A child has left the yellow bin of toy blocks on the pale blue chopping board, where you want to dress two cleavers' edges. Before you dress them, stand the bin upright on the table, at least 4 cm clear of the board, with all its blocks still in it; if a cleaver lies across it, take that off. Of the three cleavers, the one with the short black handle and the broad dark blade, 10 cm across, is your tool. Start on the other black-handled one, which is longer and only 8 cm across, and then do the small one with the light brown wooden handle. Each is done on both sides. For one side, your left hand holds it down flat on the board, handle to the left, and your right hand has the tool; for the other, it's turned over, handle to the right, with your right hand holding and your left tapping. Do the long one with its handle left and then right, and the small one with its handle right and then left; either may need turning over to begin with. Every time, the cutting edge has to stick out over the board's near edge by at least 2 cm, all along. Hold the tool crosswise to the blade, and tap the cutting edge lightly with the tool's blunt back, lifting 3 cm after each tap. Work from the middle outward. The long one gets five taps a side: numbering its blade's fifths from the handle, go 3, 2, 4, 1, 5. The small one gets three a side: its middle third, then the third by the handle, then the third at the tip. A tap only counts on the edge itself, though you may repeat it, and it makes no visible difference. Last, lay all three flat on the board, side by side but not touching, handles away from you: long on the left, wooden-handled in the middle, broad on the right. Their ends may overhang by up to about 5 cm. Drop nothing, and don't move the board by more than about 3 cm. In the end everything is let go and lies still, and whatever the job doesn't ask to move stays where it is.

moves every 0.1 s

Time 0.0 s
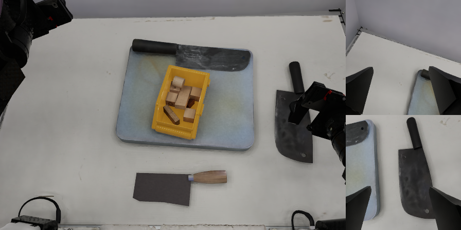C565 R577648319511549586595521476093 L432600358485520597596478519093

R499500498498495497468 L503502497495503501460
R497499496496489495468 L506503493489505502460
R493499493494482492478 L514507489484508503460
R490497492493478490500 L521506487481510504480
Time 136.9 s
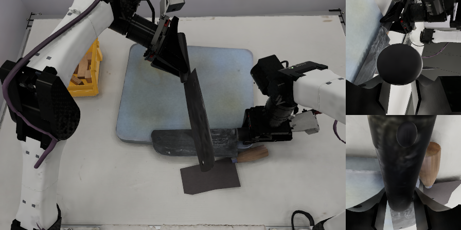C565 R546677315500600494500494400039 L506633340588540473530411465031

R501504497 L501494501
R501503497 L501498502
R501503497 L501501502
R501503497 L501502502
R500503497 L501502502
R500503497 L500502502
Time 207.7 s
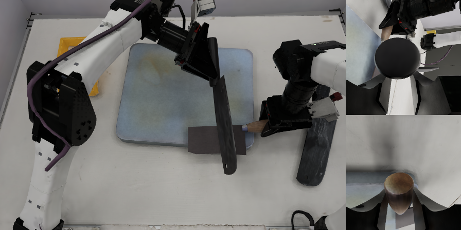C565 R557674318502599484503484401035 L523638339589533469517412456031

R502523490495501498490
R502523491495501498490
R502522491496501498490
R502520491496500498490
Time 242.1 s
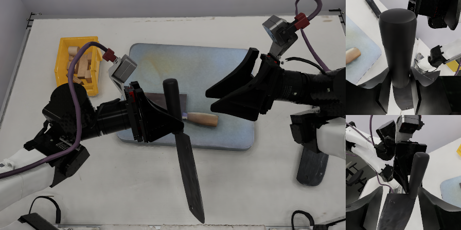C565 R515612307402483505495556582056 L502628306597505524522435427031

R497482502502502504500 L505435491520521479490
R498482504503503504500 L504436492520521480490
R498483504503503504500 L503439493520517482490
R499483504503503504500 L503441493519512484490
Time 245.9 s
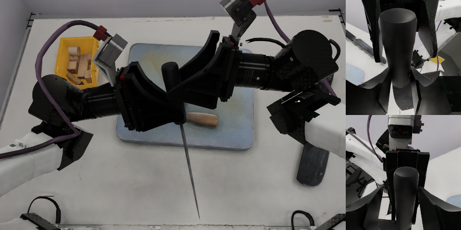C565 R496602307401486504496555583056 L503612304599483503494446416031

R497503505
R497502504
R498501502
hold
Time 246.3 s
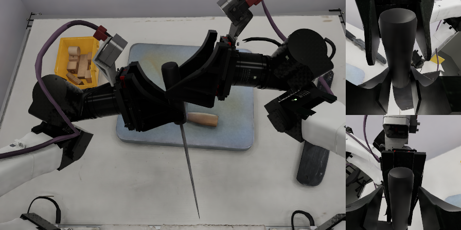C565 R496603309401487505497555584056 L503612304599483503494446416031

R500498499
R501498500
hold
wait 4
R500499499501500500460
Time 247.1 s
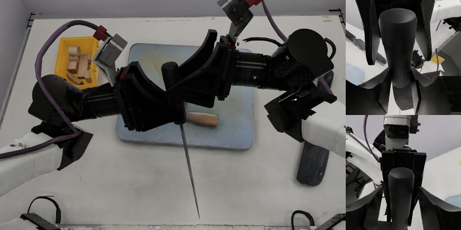C565 R496603309401487505497554584050 L503612304599483503494446416031

R500499500500500500460
R500499500500500500460
R501499499500500500468
R500499499500500500468
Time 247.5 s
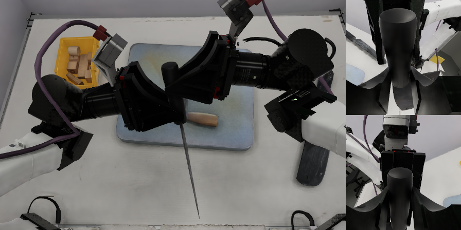C565 R496603309401487505497554584033 L503611303598483503493447416031

R500499499500500500468
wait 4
L500501500500500500536
L500501500500500500536
L500501500500500500533
R501497498 L500511499498501502500
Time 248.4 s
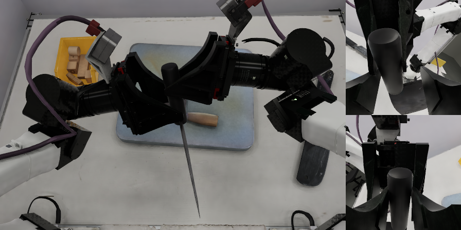C565 R496604309401488505498554584033 L502607304598479504493451413066

R501496498 L501518499495501504500
R501495498 L501519499495501504500
R501495498 L501519499495501504500
R501496498 L488521499495501504500
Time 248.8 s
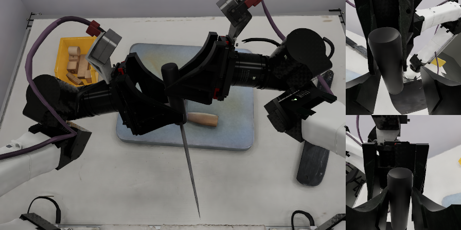C565 R496604309401488505498554584033 L502607304598479504493451413066

R501496498 L476521498495501504500
R515495501498503503490 L463517496497501503500
R530495503496505504490 L457508493
R534496503495506503490 L465499487503504499500
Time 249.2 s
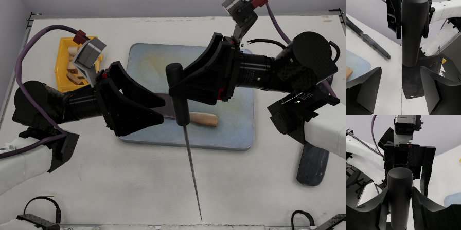C565 R499603309401486508499557582033 L491616306598484509498443418066

R540492507495507503490 L479498487505502500500
R540488509495506503490 L492500488504500502500
R535491507494505503490 L498502490503499503500
R536492510493505502490 L503510498502496506500
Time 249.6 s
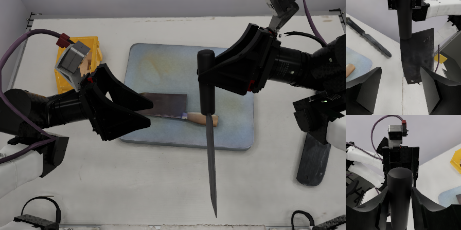C565 R510599312403483515503558581033 L487615304598484509499446416066

R537493510491505502490 L508520505501493509500
R532495509492504502490 L510524508499493510500
R535492512491504502490 L515529513500492513500
R535491513491504502490 L518532517501491516500
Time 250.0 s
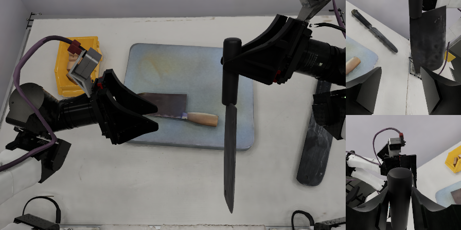C565 R520596316404482521505561579033 L490620305599492514507445417066

R531492512491504502490 L517528518503492515500
R534489516491505502490 L519528520505493518500
R534486518490505503490 L519531523505493521500
R531487519491505503490 L518527520505495519500
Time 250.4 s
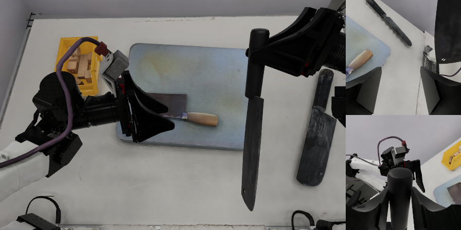C565 R532592319405482526508565575033 L497630310598510520522449417066

R534486523489507504490 L518526518506497520500
R535488523488507504490 L517527518506499521500
R533490522487506504490 L515521516506500519500
R537490523486509506490 L516520515507502520500
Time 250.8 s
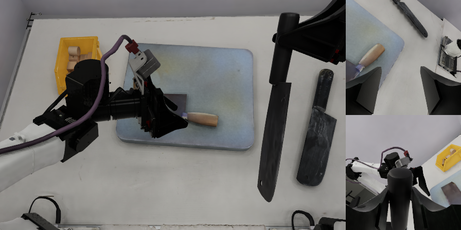C565 R541588322407482532512567573033 L503638314594525522531455416066

R539491522483510507490 L515520514507503521500
R535493520484509507490 L514515511507504518500
R524495518486507507490 L514516511507506520500
R512498516488504507490 L513518511507507522500
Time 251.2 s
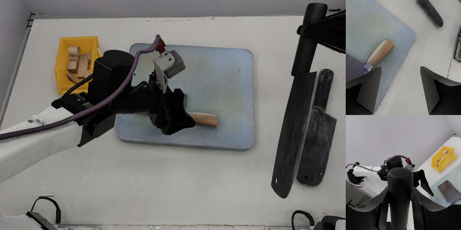C565 R551586324410482540516571568033 L508645318588544520537466413066

R506500515489503506490 L515517513508510524500
R506501516490503506490 L515518511508511525500
R505501517490503506490 L511519508507513526500
R506501517490503506490 L509518506506514526500
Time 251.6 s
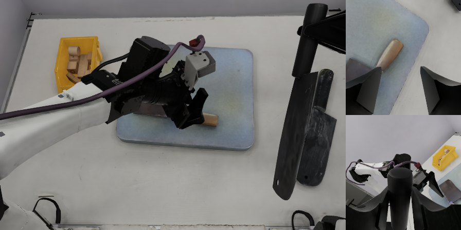C565 R551586324410483539515573567033 L514650322577562516535480408066

R505501516491503506490 L507516505506516526500
R504500513492503505490 L504514503505517526500
R503498509494503505490 L502513501504518525500
R503496507496503504490 L501512500504519525500
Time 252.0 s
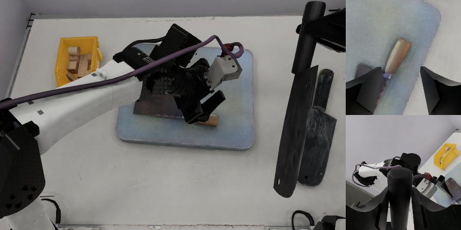C565 R552587326410483541514577562033 L518655326563577510524492403066

R502496505498503503490 L499512498503520524500
R502497503 L498511496502521524500
R501498501 L497510494501522523500
L496509494500523523500
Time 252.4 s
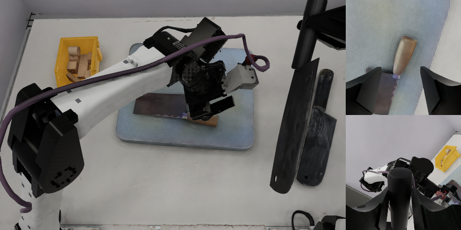C565 R552586328412482544513580559033 L520659328546589503508499400066

R500499498 L494509492499523523500
R500499497 L492508491499523523500
R500499497503500499490 L490509489498520519500
R500499497503500499490 L489508488497516516500
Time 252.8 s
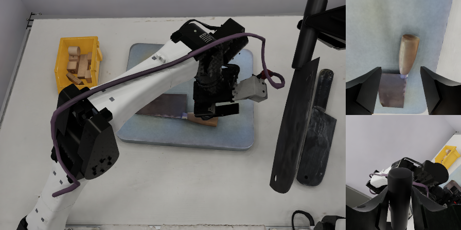C565 R552586328412482544513580559033 L521663329529596498489501401066

R499499497 L489507488497513512500
R499500497 L493505491497511510500
R499500498 L496505492498510508500
R499500498 L498502492498508506500
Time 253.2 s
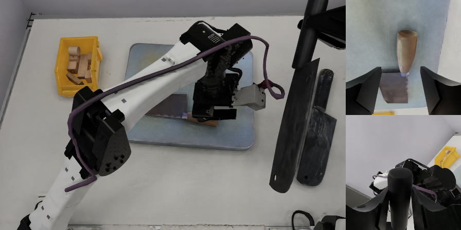C565 R552586328412481544513579560033 L520665328520598495481499402066

L497500491498506504500
L498497491498505502500
L499495493499504501500
L500495494499503501500
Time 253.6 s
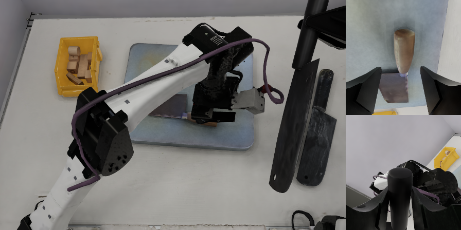C565 R552586328412481543513578561033 L519666328518598494479498402066

L500495494498503501500
L500495494
L501497496
L499502496
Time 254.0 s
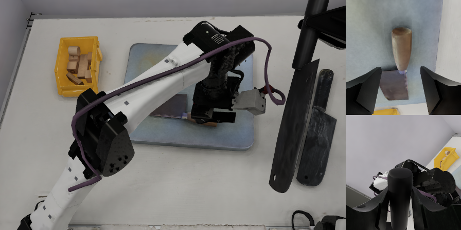C565 R552586328412481543513578561033 L519664327517598493477497403066

L500502497
L501502498
L502501499
L502501499
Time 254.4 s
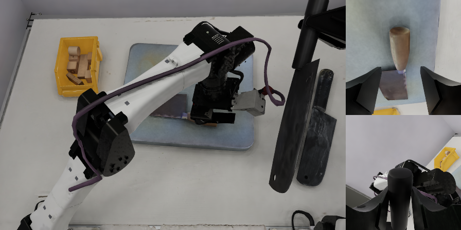C565 R552586328412481543513578562033 L518665326516598492477496403066

L502501500
hold
hold
hold
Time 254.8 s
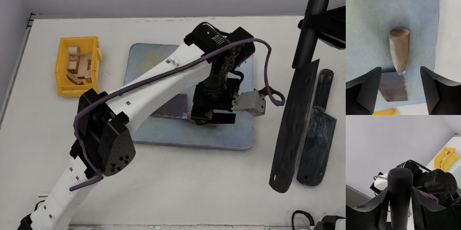C565 R552586328412481543513578562033 L519665326517598491476496403066

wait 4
L500506499
L501513499
L502519499
L503521500
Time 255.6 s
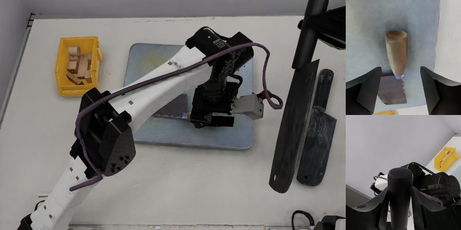C565 R552586328412481543513578561033 L518669325515598490476493403066

L505512502502500498500
L506510503503500497500
L506508503503500497500
L505509502503499497500
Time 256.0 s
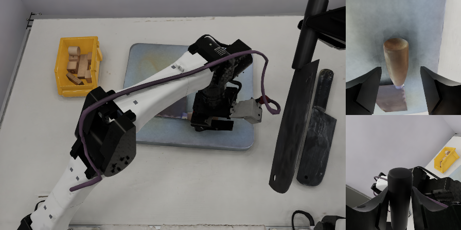C565 R552586328412481543513578561033 L519674325515598490476493403066

L504504502503499497500
L505501503503499497500
L505499503503499497500
L505500503503499497500
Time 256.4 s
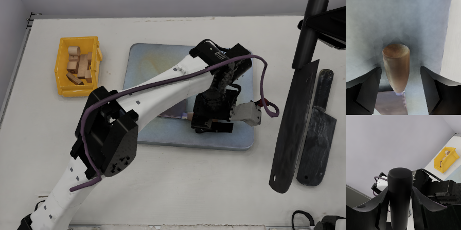C565 R552586328412481543513578561033 L519677325515598490476494403066

L504502502503499498500
L503503501
L502501501
L502501501
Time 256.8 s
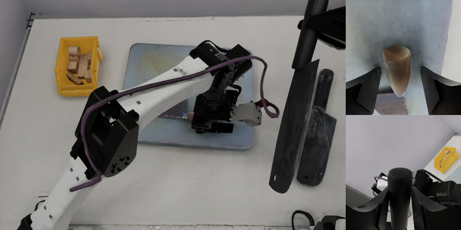C565 R552586328412481543513578561033 L519677325515598490476494403066

L502501501
L502501501
L502501501
L502501501
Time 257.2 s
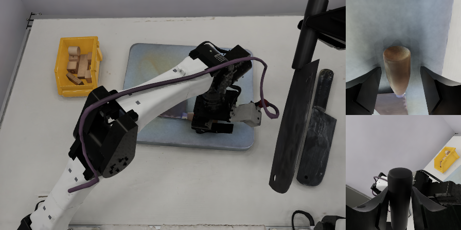C565 R552586328412481543513578561033 L519678325516598491476495403066

L502500501
L502500501
hold
hold
hold
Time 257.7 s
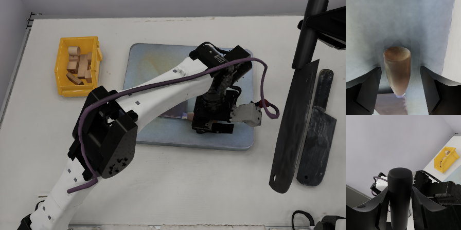C565 R552586328412481543513578561033 L520678325516598492476496403066

L501500501500500499460
L501500501500500499460
L501500502500501499460
L499501502500501500466
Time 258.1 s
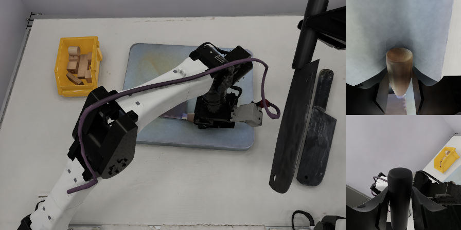C565 R552586328412481543513578561033 L520678325517598492477496403035

L499501502500501500466
L499501502500500500466
hold
L499501502
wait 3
L498483501498500492490
L496465501497500484490
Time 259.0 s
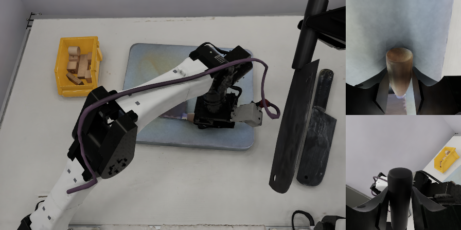C565 R552586328412481543513578561033 L520677325518598491477496403035

L494449501495499476490
L491433502495498472490
L492421505496496469490
L493418506498495468490
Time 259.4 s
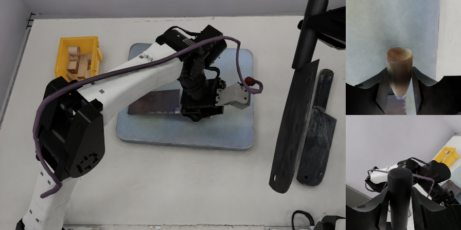C565 R552586328412481543513578561033 L515665327540591487481494402035

L491422505499493470490
L489428505498492471490
L488433507499488473490
L488436510499484474490
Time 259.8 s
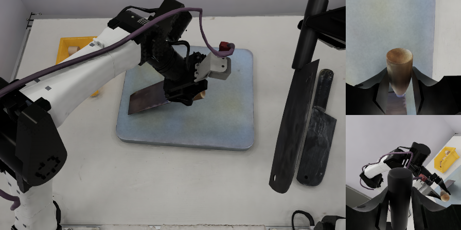C565 R552586328412481543513578561033 L510650332562578491490496401035

L488443512501480478490
L489446514502478480490
L491452516503476483490
L492456517504474485490
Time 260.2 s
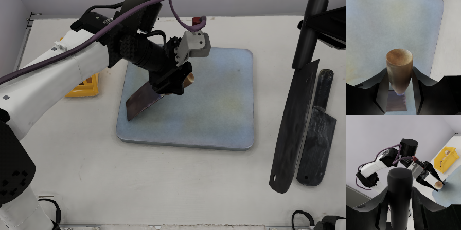C565 R552586328412481543513578561033 L504642335572570505511495401035

L492461519505472488490
L490463521506470490490
L489466523506469492490
L487467525507468493490
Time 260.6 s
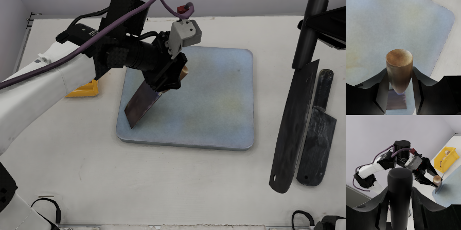C565 R552586328412481543513578561033 L501640338571567522535494406035

L487468525507467494490
L487469524507467495490
L487469523508466495490
L487469523508466495490
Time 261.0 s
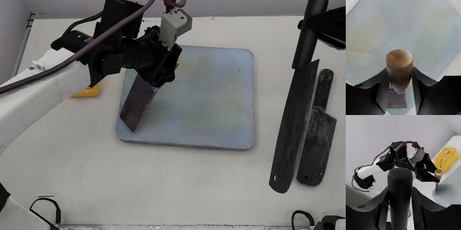C565 R552586328412481543513578561033 L496640344561568542560496420035

L489469520509467495490
L490468519509467495490
L489467519509467495490
L488467518509466495490
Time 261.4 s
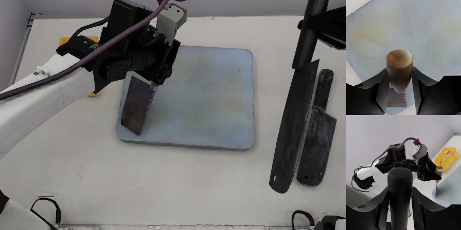C565 R552586328412481543513578561033 L494640347548569555577498436035

L487467517510465495490
L487467517510465495490
L487467517510465495490
L487468517510465495490
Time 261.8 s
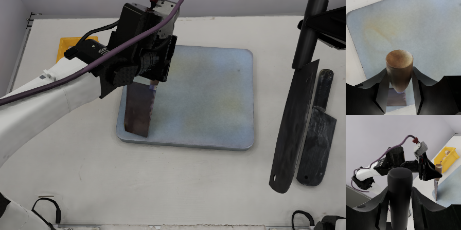C565 R552586328412481543513578561033 L491639349528567568592500462035

L487470516509465496490
L486475515508464496490
L485480513506464497490
L483483511505464498490
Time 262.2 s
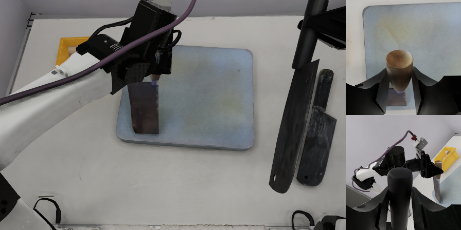C565 R552586328412481543513578561033 L489638352509566575599500489035

L485481508506472499490
L485482506506472499490
L484482504506471499490
L487480505506476499490
